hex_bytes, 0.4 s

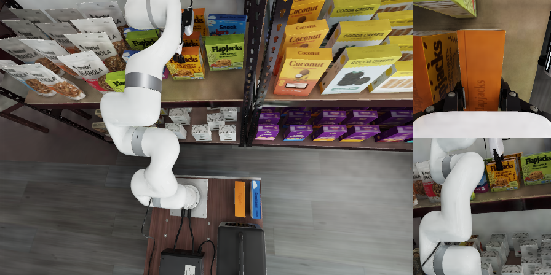R -189 574 562, 0 100 8, -8 8 -99, 41. Camera 1346, -14 93 33, 99 15 0

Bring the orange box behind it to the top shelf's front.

7E388676C8187F7801FFF
